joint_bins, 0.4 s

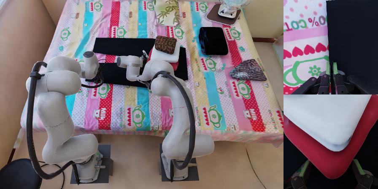R joints 5 69 33 -67 -90 100 129, 756 -151 29, 37 -72 -59, -89 -46 0, 90. L joints 12 32 -13 -118 13 149 -91, 592 272 21, 1 0 -100, 99 -14 1, 9. Camera -145 -40 1197, 46 -3 -89, -3 -100 2

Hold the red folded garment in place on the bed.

128 128 128 128 128 128 128 253 141 114 127 110 125 133 141 1
